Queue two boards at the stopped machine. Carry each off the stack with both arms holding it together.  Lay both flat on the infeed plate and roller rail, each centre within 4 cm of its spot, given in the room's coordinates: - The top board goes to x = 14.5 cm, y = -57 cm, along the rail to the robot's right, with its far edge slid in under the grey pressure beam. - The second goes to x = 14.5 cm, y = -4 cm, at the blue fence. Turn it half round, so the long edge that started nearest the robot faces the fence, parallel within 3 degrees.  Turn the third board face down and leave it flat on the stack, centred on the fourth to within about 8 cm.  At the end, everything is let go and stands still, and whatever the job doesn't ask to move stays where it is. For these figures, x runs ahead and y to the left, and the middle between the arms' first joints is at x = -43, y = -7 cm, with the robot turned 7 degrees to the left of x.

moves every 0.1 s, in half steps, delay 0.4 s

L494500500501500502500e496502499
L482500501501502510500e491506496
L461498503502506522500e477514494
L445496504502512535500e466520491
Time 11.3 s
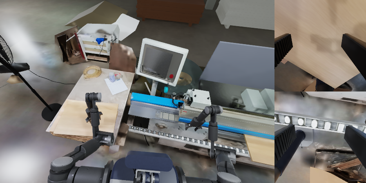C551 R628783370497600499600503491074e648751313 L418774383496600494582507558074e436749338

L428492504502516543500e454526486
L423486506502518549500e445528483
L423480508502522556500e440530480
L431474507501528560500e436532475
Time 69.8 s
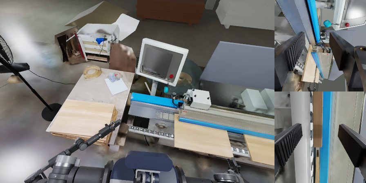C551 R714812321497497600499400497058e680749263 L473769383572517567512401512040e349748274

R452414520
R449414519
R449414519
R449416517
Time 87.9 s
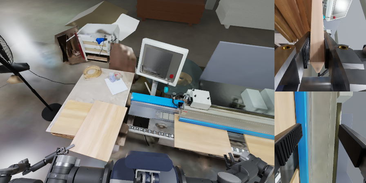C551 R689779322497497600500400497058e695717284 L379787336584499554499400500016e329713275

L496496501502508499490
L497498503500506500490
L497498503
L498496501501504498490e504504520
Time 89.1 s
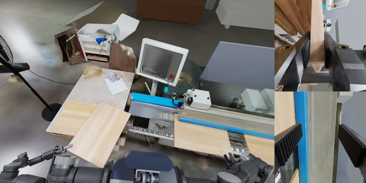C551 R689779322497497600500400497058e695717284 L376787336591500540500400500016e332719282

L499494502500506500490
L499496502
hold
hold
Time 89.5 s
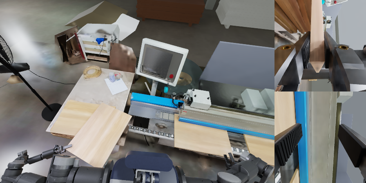C551 R689779322497497600500400497058e695717284 L375787336593499536499400500016e333721285

hold
R475506522499492504500e496500514
R405524573503468516500e478508548
R314530635505438526500e454514592
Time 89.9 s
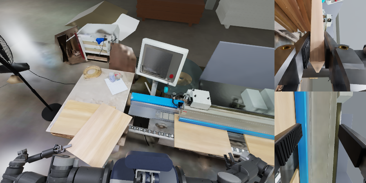C551 R689779322497497600500400497058e694717286 L375787336594499535499400500016e334721286

R236520666508412527500e429502635
R195490661509396516500e406478658
R309482595508434506500e436478604
R315470572511432495500e427458600
R266478562510406478500e398428623
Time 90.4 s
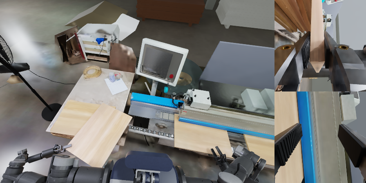C551 R655785344458493591516401500058e687717299 L375787336594499535499400500016e334721286

R277464563520404469500e380402626
R346472543522426467500e400408592
R414482527516456475500e434436552
R468488513507484490500e473470520
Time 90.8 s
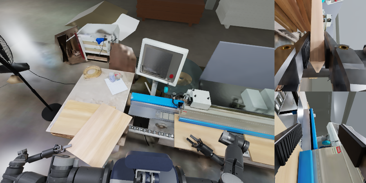C551 R614784359418493557513401506058e673712320 L375787336594499535499400500016e334721286

R493494504
hold
hold
hold
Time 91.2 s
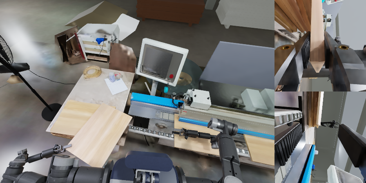C551 R586779367401506516493400495058e656697338 L375787336594499535499400500016e334721286

R476510503500496500500e487510506
R413532515498488501500e451532518
R329554527498480501500e407558531
R251560526499476502500e368576532
R203546517497478505500e342584523
R192520502496482509500e335580506
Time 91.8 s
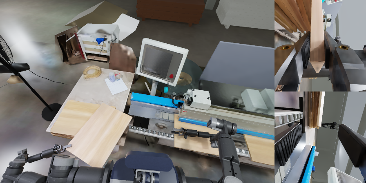C551 R582781368401507514492400496058e652698339 L375787336594499535499400500016e334721286

R204496492496488514500e341574492
R260480484495494512500e370554483
R349478483496498507500e419528486
R438486489e467510493
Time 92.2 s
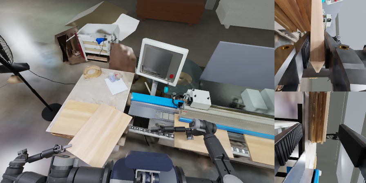C551 R532792374400507499493400497058e628711344 L375787336594499535499400500016e334721286

R487496498
hold
hold
hold
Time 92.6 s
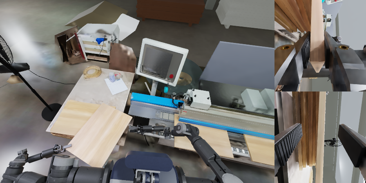C551 R491789372400500495500400500058e605721342 L375787336594499535499400500016e334721286

hold
R489502505 L500504500
R478500511500504500500 L500506500
R473500508 L500508500
R473498508501504502500 L500508500499500502490
R472500510500506500500e500516492 L500506500e499494511
R471500508e504516493 L500504500
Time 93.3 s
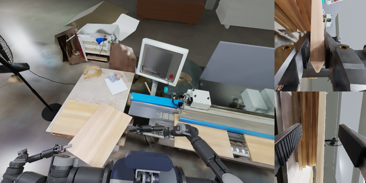C551 R490790373400501496499400500058e604722342 L375787336594499534499400500016e334722287

R473494514499506502500 L499508498
R480498510 L498504501
R479498508500504500500 L498506499499500502490
R476500509502504499500 L499508498
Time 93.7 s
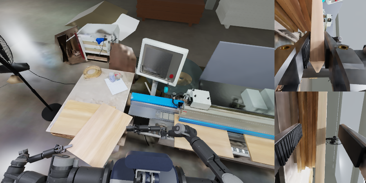C551 R483790375400501499499400500058e601724341 L376788336594499534499400500016e335722288

R473498508501504502500 L500506500
R472498510501504502500e492520488 L500506500
R477500507e499518490 L498506501499500502490
R492498507500504500460 L498504499e498494509
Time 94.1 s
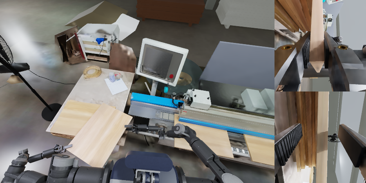C551 R479790377400501502499400500058e600726339 L375789336594500534500400500015e335723288

R498500501500502500460
R500498500498500501460
R500500500500500500472
R500498500500500500486
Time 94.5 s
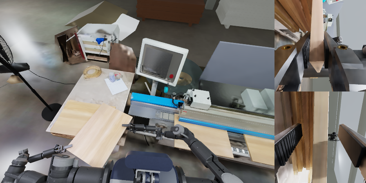C551 R474790379400500505500400499053e598729337 L375789336594500534500400500015e335723288

R500500500500500500486
R500500500500500500486
L500502500500500500536
L500500500500500500536
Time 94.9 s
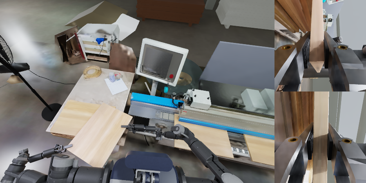C551 R474789378400500505500400500015e598729337 L375789336594500534500400500015e335722289

L500500500500500500532
L500500500500500500513
hold
hold
hold
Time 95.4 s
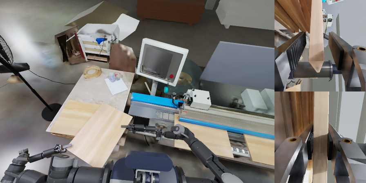C551 R474789378400500505500400500015e598729337 L375789336594500534500400500047e335722290

hold
R501490502 L490500493500492500511
R500482500 L482500487500486500511
R500478500 L475502480498484501508
R501476502501500502490 L475502478498484501500
R501482502e516504499 L484502482498490501500
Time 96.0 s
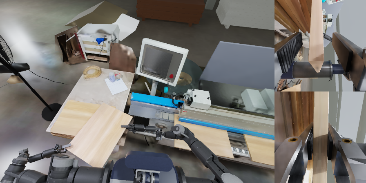C551 R474789378400500505500400500015e598729338 L375788337593499535499400499050e335722289

R500490500499508502490e530508497 L485502484498490501500
R501492502499516502490 L480500483500486500500
R501494498496516501490 L477502479500484500500
R499492496497514503490 L477502479498484501500
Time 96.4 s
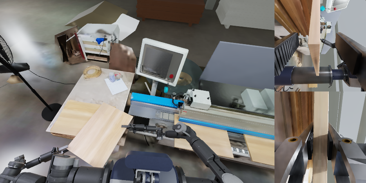C551 R475788378400501505499400499015e601726339 L371789333589499545499400500058e333720284

R499492498497510503490e530520489 L485502484498490501500
R499494498496510501490e532524487 L485500485498492501500
R500494500499514502490 L485502485500488500500
R499494496499512502490 L485502485500488500500
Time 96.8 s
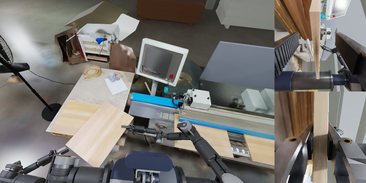C551 R475787378401501516499400498015e609728339 L367789330583499555499400500058e332718280

R501496496499510502490 L487502485498492501500
R499494496499508502490 L486500487500492500500
R498494499499508502490 L488500489500492500500
R497494497499508502490 L491502490498492501500
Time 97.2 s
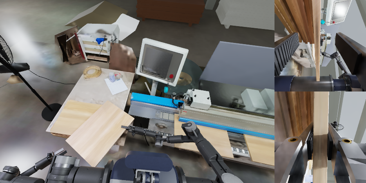C551 R475788377403501524499400499015e614732336 L364789328579500562500400500058e331717277

R499494498 L494500493
R499494496498512501490 L496500495
R496494493498518501490
R497492490497520505490
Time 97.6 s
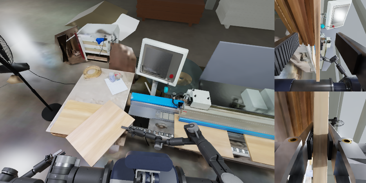C551 R475788376404501529499400499015e617735334 L361789326575500566500400500058e331717276

R501496496497514503490e511542466
R498494494497512503490
R499494496501514502490
R498494494499514502490
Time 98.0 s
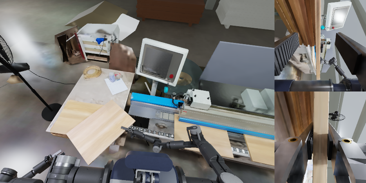C551 R474788375408501540499400499015e620742329 L361789325575500567499400501058e331717275

R498496492497512503490
R496494495499512502490
R497494497499508502490
R496494495499508502490
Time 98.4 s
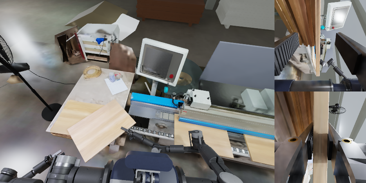C551 R474788374412501547499400500015e621749323 L361789325575500567499400501058e331717275

R496494495499510502490
R494492495499510502490
R496494495499510502490
R496494495501510502490
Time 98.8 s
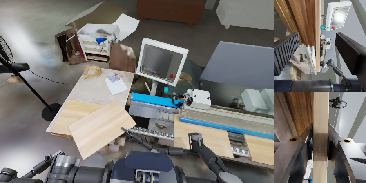C551 R474788373416501554499400500015e620752320 L361789325575500567499400501058e331717275

R496494493499510502490
R494494493499508502490
R494494495499508502490
R496494495499508502490
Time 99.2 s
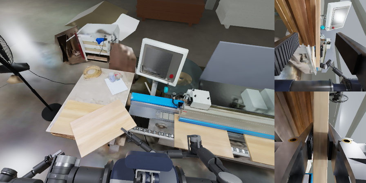C551 R475788373421501561499400499015e617756316 L361789325575500567499400501058e331717275

R497492497499506502490
R495492497
R496492499
R496494499
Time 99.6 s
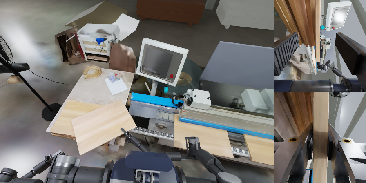C551 R474788372425501566499400500015e615758314 L361789325575500567499400501058e331717275

R498494501
R498492501
R498494501
R496494501
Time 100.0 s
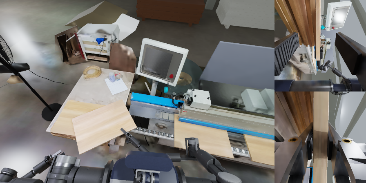C551 R474788372426501567499400500015e614759313 L361789325575500567499400501058e331717275

R496492501
R498492501 L510502497501498498500e501506498
R498492501 L535508490507494496500e506516492
R498492499 L564514477510488493500e510526485
R498494499 L589516468511482488500e514536477
R496494501 L601512460511476488500e516542470
R496494501 L604506457509472487500e519542463
R498492501 L595500460505470490500e519540459
R498492501 L580496466502470493500e518532461
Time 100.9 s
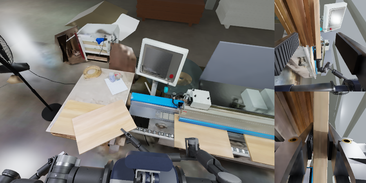C551 R474788372426501567499400500015e614759313 L372790322569492572497400492058e332721272

R498492499 L559494473498476494500e515524466
R496492499 L535494484499486496500e508514479
R496494501 L514498492e504506491
R498494501
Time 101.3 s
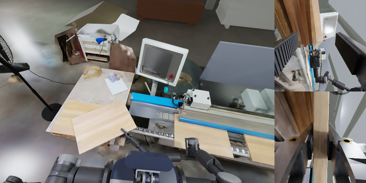C551 R474788372426501567499400500015e614759313 L389791315553484583495401484058e335727266

R498492501
R498492501
R496492501
R496494501
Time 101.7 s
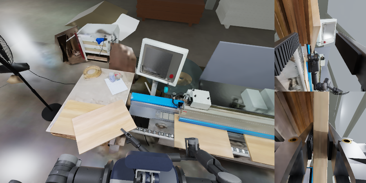C551 R474788372426501567499400500015e614759313 L396790312545483588494401484058e337731262

R498494501
R498492501
R498492501
R498494501 L507500504500496500500e501502498
R496494499 L526500511500486500500e509514489
R498494499 L549500519499474498500e521530477
R498492501 L566498527495466497500e532544466
R496492501 L573494529491460496500e538548460
R496492501 L571490529488460495500e545550454
R498494501 L564488527484462494500e548546451
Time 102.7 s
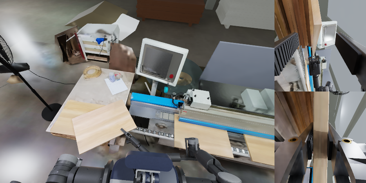C551 R474788372426501567499400500015e614759313 L399790314539483591497401483058e339733260

R498494501 L553486524482468495500e543536454
R498492501 L539488518484478494500e535526463
R498492501 L522492510491486496500e522516475
R496494501 L507496504497494497500e511508488
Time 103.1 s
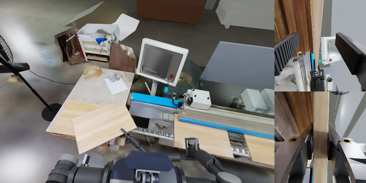C551 R474788372426501567499400500015e614759313 L413789321512490599501401490058e346742252

R496494499
R498492499
R498492501
R498494501
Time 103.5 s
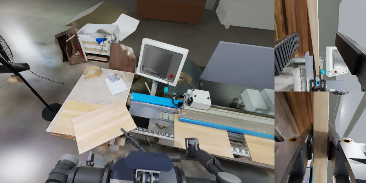C551 R474788372426501567499400500015e614759313 L419787324497499600500400499058e353747246

R498494501
R498494501
R496492501
R496492501
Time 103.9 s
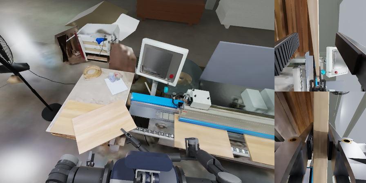C551 R474788372426501567499400500015e614759313 L420787324497499600500400499058e353747245

R498494501
R498496501 L499500511
R498494501 L498500523
R498494501 L500500529
R498494499 L499498519
R498494499 L499498517
R498494501 L498500523
R498496501 L498498528
R498496501 L499498525e499498498
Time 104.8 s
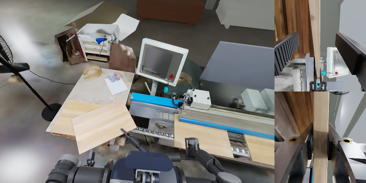C551 R474788372426501567499400500015e614759313 L420788327497500600499400500058e353747247

R498496501 L498498523e498498494
R498496501 L498498515
R498496501 L500500513
L498500515
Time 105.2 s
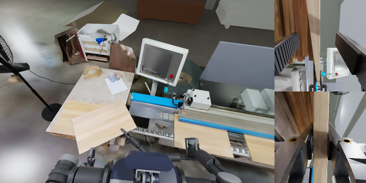C551 R474788372426501567499400500015e614759313 L419788334497500600499400500058e352747248

L498500515
L500498515
L500498513
L499498511
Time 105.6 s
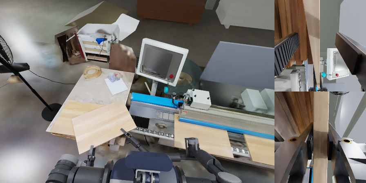C551 R474788372426501567499400500015e614759313 L419788336497500600499400500058e352747248

L499500511e502498491
L499500511e501498489
L498500507
L500500506
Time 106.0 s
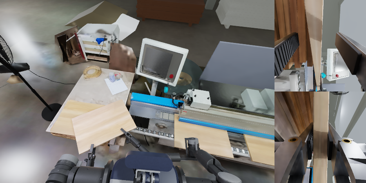C551 R474787372426501567499400500015e614759313 L419788339497500600499400500058e352747249

L500500506
L500500506
L500500506
hold
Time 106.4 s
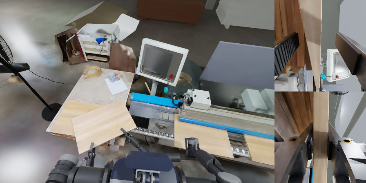C551 R474787372426501567499400500015e614759313 L419787341497500600499400500058e352747248

L501500502500500500460
L500500500500500500460e501498489
L500500500501500502460e501498489
L499500498499500502472
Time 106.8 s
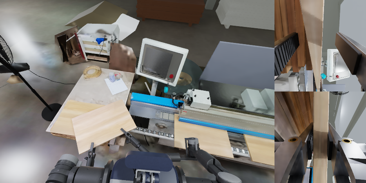C551 R474787372426501567499400500015e614759313 L419787341497500600499400500058e352747248

L500500500500500500486
L500500500500500500486
L500500500500500500486
L500490500
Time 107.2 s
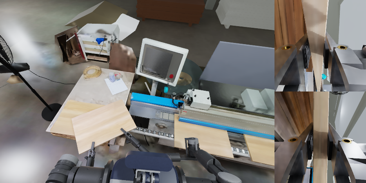C551 R474787372425500567500400501015e614759313 L419787342497500600500400500015e352747248

L500484500
L500488500
L500496500
hold
hold
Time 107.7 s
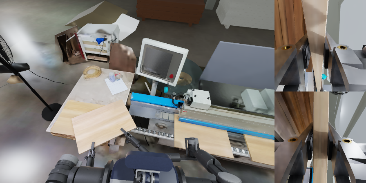C551 R474787372426500567500400501015e614759313 L419787342497500600500400500015e352747248

R512500499 L512496499
R524498497 L524496497
R530500497 L530496497
R530500497 L530496497
R531500499 L529496498
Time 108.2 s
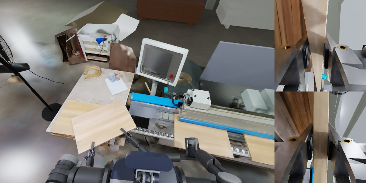C551 R474787372426500567501400501015e615759313 L419786342497501600501400501015e352747247

R531500499503500497490 L529496498
R530498497 L529496498e524514476
R527500499 L524496497e524512474
R527502499 L520498498502500499490
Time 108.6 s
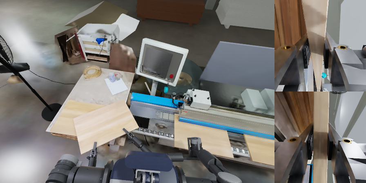C551 R480786371426500567501400501015e620758314 L425785342497501600501400501015e356750245

R528502496501502498490 L523500502502502499490
R532502497501504498490 L526500503500504500490
R532504497499504498490 L526498505
R530504497499504498490 L524498505500504500490e515506485
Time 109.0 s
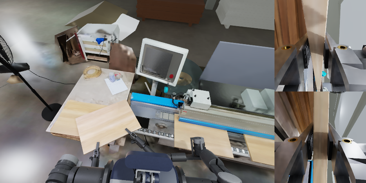C551 R485785370425500567501400501015e626757314 L430785341497500600501400500015e359753243

R530504497501504498490 L526500503e515506481
R530504495e516492504 L521500502500502500490
R526504495501504498490e514490506 L521500502
R524502497501504498490 L518498505500504500490
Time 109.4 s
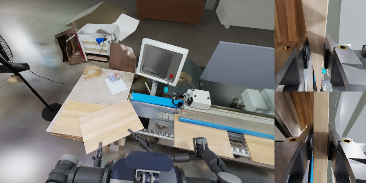C551 R491785370427500569500400501015e630756313 L435785342500500600500400500015e362754243

R528502496501504498490 L521498508500506500490
R530502495502506499490 L523498508500506500490e509502489
R530504495502506499490 L523498508500506500490e512504484
R530506495499506498490 L521500508
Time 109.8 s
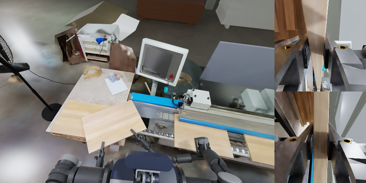C551 R497785369429501571500400501015e633755313 L440785342503501600500400501015e364756241

R531504493499506498490e513494500 L521500508500504500490
R531502493501506498490e511494503 L523500508500506500490
R522502496 L519498507
R522504496501506498490 L519498507502506499490e507502490
